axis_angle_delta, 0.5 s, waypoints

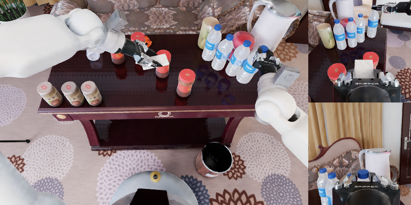R 632 -388 237, 97 -18 -16, -19 -98 -8, 29. L 572 9 215, 23 -71 -66, -95 -31 1, 50. Camera 74 -1 764, 49 3 -87, 5 -100 0

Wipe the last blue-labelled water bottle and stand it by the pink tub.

right position: 3.4 -3.7 -1.8; rotation: -0.13 0.13 -0.98 6.2; gripper: 0.0
left position: -1.6 -0.5 1.4; rotation: -0.18 -0.35 -0.92 2.0; gripper: 0.7
